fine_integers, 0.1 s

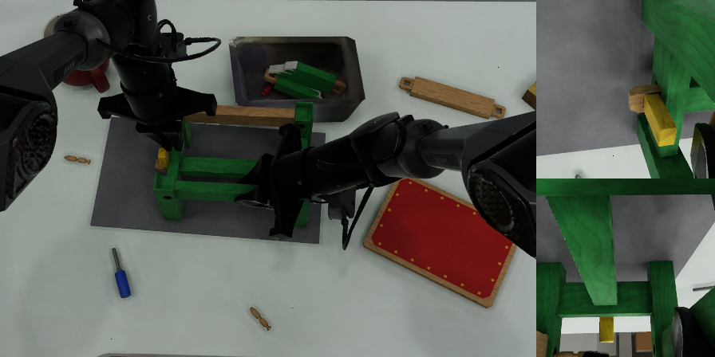R 336 57 88, 5 68 -73, -100 7 -1, 14. L 405 156 101, -16 -17 -97, -5 -98 18, 6. Camera -23 23 955, 40 1 -92, 2 -100 0
33609,5709,8751,-17105,18247,6722,1438,40498,15577,10052,29568,-883,-2252,576

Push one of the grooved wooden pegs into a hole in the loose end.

33422,5188,8167,-17134,18396,6747,0,40403,15805,10072,29571,-864,-2353,0
